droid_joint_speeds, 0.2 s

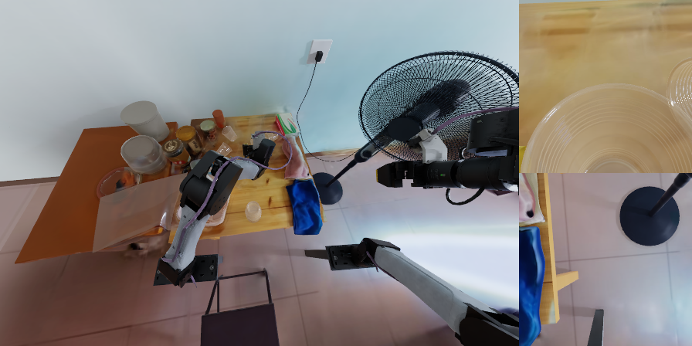R joints -14 61 78 -81 -6 -13, 210 -344 279, 45 -1 -89, 0 -100 1, 94. L joints -37 137 82 25 -37 -19, 522 38 39, 91 6 -41, 7 -100 -1, 87. Camera 46 73 638, 46 -6 -89, -6 -100 3

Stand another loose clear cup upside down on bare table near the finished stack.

[0.00, 0.01, 0.00, 0.00, 0.00, 0.00, 0.00, 0.01, 0.00, -0.01, 0.01, 0.03, -0.01, 0.14]
